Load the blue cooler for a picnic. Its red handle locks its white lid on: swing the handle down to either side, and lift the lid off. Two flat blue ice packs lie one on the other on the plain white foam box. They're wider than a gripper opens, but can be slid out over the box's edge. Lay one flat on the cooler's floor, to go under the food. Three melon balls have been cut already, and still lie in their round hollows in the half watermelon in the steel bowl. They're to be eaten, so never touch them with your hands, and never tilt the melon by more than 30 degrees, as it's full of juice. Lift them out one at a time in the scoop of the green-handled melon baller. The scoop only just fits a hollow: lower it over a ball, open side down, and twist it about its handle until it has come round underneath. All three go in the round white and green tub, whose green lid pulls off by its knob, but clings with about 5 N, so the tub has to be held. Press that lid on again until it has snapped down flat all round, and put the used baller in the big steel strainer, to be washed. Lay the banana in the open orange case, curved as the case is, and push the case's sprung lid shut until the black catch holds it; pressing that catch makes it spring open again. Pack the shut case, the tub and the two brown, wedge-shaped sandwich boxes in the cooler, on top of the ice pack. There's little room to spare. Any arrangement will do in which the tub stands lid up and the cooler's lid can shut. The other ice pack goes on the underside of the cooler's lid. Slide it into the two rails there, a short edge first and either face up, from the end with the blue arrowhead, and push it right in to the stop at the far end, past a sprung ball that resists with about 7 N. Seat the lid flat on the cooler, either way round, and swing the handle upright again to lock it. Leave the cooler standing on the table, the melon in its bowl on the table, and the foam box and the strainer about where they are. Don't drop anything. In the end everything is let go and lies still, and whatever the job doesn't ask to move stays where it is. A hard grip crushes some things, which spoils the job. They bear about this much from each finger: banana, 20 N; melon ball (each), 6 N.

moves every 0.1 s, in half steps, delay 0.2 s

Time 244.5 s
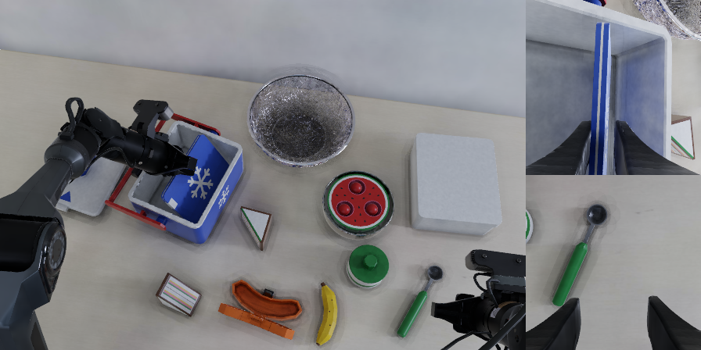C563 R577710296505595532599500484046 L464718363554582519581455463020

L491524495508498523513
L491524495508498523510
L491526495508498525512
L491528495510498527508
L491530495510498529510
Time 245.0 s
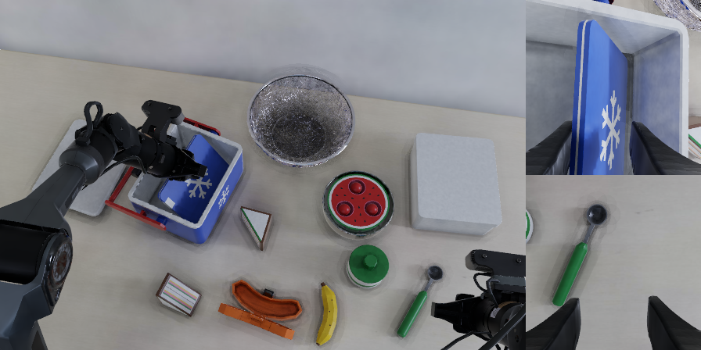C563 R577710296505595532599500484046 L463721363540588525587471461042

L489530496512498528507
L490528498512498528506
L488524500512498528500
L488522500512498526500
L490522500512500524500
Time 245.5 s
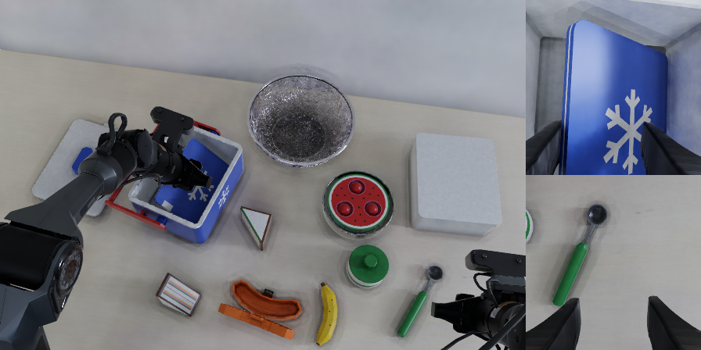C563 R577710296505595532599500484046 L460726364522592533591492460055

L494518499509500519500
L494518499506500515500
L493520497506500513500
L491522497503500510500
L488524498
